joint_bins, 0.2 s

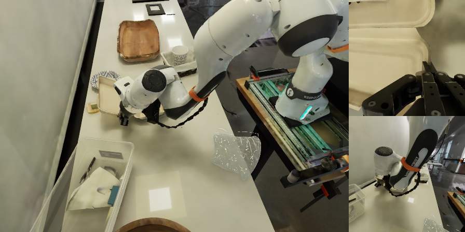R joints 26 51 -37 -106 -17 174 34, 726 -130 70, 40 -44 -80, 27 89 -36, 2. Camera 651 474 716, -17 -64 -75, -97 25 0

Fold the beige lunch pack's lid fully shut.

126 127 129 128 122 128 133 1
